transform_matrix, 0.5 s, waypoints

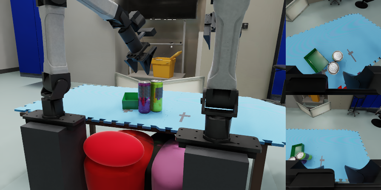R 336 -247 314, 73 1 -69, 2 -100 1, 73. L 354 71 203, 54 -32 -78, -49 -87 1, 74. Camera -533 -229 346, 92 30 -26, 31 -95 0
right matrix: 0.687 0.021 0.727 0.336 0.022 -1.000 0.008 -0.247 0.727 0.011 -0.687 0.314; gripper: 0.073
left matrix: 0.679 -0.494 0.544 0.354 -0.380 -0.869 -0.316 0.071 0.629 0.007 -0.778 0.203; gripper: 0.074

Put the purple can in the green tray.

right matrix: 0.687 0.021 0.726 0.336 0.022 -1.000 0.008 -0.247 0.726 0.011 -0.687 0.314
left matrix: 0.623 -0.627 0.467 0.329 -0.495 -0.779 -0.386 0.088 0.606 0.009 -0.796 0.179
